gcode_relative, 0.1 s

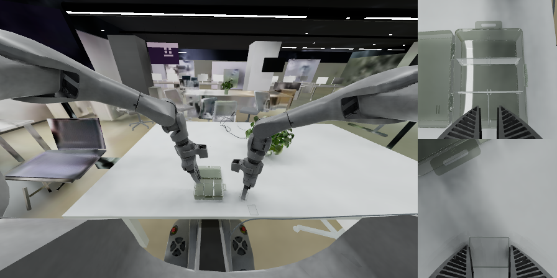R 169 -192 15, 0 0 -100, 87 -49 0, 46. L 197 64 97, -1 -25 -97, -100 2 0, 19. Base. Camera -240 24 601, 87 -2 -50, -2 -100 2

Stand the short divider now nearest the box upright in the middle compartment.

T1 G91 G1 X0.0 Y0.0 Z0.0 A0.0 B0.0 C0.0 S41.5
T2 G91 G1 X0.0 Y0.0 Z0.0 A0.0 B0.0 C0.0 S20.0
